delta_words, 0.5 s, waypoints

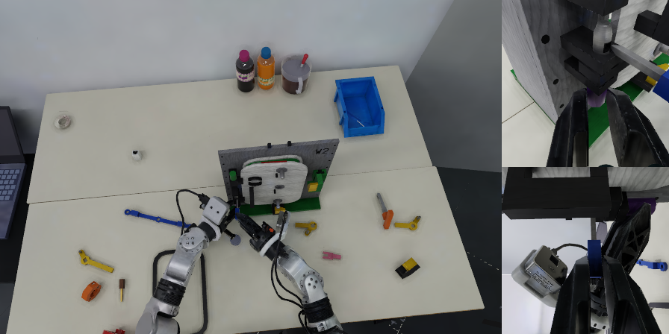R -47 880 296, -71 2 70, 1 100 -2, 9. L -61 922 343, 57 37 73, 79 -1 -62, 13. Camera 1017, -2 90 44, 100 2 0

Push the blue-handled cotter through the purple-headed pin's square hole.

R left 2 up 1 away 6 tipaway 0 close 9 L close 13
